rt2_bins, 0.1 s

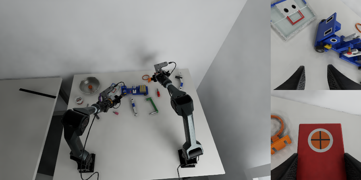R 579 -205 82, 61 -9 -78, 13 -97 22, 62. L 393 126 76, 68 -28 -68, 21 -81 55, 33. Camera -187 15 1029, 57 -2 -82, -4 -100 -1

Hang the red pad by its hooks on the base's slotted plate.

0 126 138 133 119 121 146 199 125 134 128 120 139 142 169
